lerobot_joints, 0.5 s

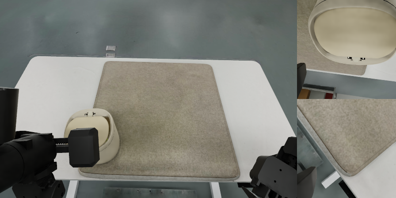R joints 21 59 84 -88 0 -40, 177 -184 181, 43 16 -89, 80 -51 30, 70. L joints -2 62 94 -87 4 171, 213 231 227, 56 -8 -82, -7 99 -14, 86. Camera 98 58 576, 55 2 -83, 7 -100 2
{"right_j1.pos": 20.8, "right_j2.pos": 58.7, "right_j3.pos": 83.6, "right_j4.pos": -87.6, "right_j5.pos": 0.1, "right_j6.pos": -40.2, "right_grip.pos": 81, "left_j1.pos": -1.8, "left_j2.pos": 62.5, "left_j3.pos": 93.7, "left_j4.pos": -86.6, "left_j5.pos": 3.7, "left_j6.pos": 170.5, "left_grip.pos": 100}

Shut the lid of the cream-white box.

{"right_j1.pos": 20.8, "right_j2.pos": 58.7, "right_j3.pos": 83.6, "right_j4.pos": -87.6, "right_j5.pos": 0.1, "right_j6.pos": -40.2, "right_grip.pos": 81, "left_j1.pos": -2.1, "left_j2.pos": 62.6, "left_j3.pos": 95.7, "left_j4.pos": -88.1, "left_j5.pos": 3.7, "left_j6.pos": 170.5, "left_grip.pos": 100}
